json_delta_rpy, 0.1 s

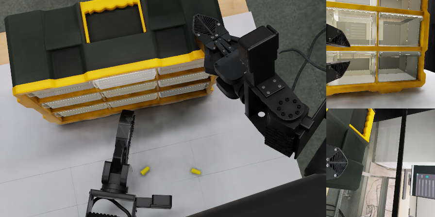R 427 -100 330, 88 26 -39, 28 -96 0, 0. L 335 71 106, 93 -36 -10, -10 2 -99, 29. Camera 153 32 960, 21 -5 -98, -22 -98 0

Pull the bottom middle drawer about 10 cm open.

{"left": {"position": {"x": 1.5, "y": 0.1, "z": -1.1}, "rotation": {"roll": 0.3, "pitch": -0.7, "yaw": 0.1}}}
